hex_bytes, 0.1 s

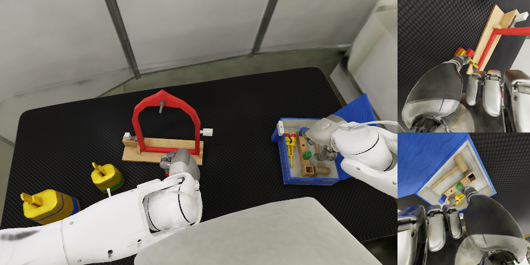R 348 687 313, 26 96 4, 14 0 -99, 27, tips -44 -78 199, -39 -110 198, -20 -77 99, -1 -80 93, 17 -86 82. L -70 688 240, -49 81 31, 42 -9 90, 15, tips -42 85 193, -42 109 195, -21 76 101, -1 78 95, 16 83 83. Camera 780, 0 88 47, 100 0 0

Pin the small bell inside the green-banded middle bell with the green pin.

800800800800800800AF28008008008008008008008008008008008008008008008058017FC800800800FFF800800800800800800800800800800800800800800800
